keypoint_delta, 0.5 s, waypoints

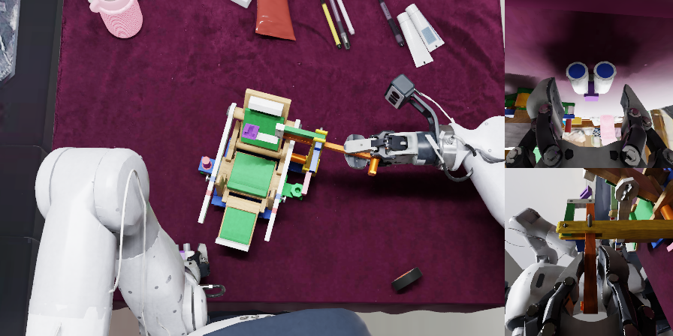R 164 1111 306, -100 1 -1, 1 100 -1, 15. L -136 1304 142, -4 90 43, -100 0 -10, 76. Camera 1326, 0 97 24, 100 0 0

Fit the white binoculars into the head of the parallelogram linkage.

R500501501501514500500485500 L502510498536499503456501497
